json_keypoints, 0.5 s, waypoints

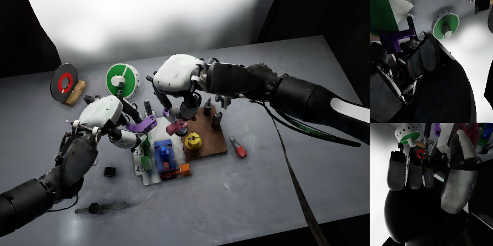R 498 0 131, -38 52 -76, -80 -61 -1, 20, tips 43 96 68, 46 50 73, 27 74 4, 40 74 -9, 51 73 -27. L 482 89 92, 3 -94 -34, 100 4 -1, 26, tips 35 -99 69, 35 -46 70, 12 -75 5, 24 -77 -10, 38 -77 -26. Camera 224 18 640, 42 -7 -90, -16 -99 0
{"right": {"points": [544.5, -62.3, 221.9, 514.4, 12.5, 130.8, 482.4, -11.9, 130.2], "thumb": [43.4, 96.4, 67.7], "index": [45.5, 49.7, 72.5], "middle": [26.8, 74.3, 4.5], "ring": [40.2, 74.3, -9.0], "little": [51.4, 72.9, -27.0]}, "left": {"points": [477.8, 201.7, 132.1, 504.8, 89.7, 91.5, 458.8, 87.9, 92.1], "thumb": [35.3, -98.9, 69.3], "index": [35.0, -46.2, 70.5], "middle": [12.3, -74.6, 4.9], "ring": [24.2, -76.5, -9.6], "little": [38.1, -77.5, -25.9]}}

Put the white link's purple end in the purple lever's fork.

{"right": {"points": [550.3, -56.0, 220.6, 510.1, 15.1, 132.0, 494.2, 3.0, 131.9], "thumb": [43.6, 96.5, 67.6], "index": [45.5, 49.8, 72.5]}, "left": {"points": [478.3, 204.2, 132.9, 492.6, 92.0, 91.7, 472.6, 91.1, 91.9], "thumb": [35.3, -99.1, 69.4]}}
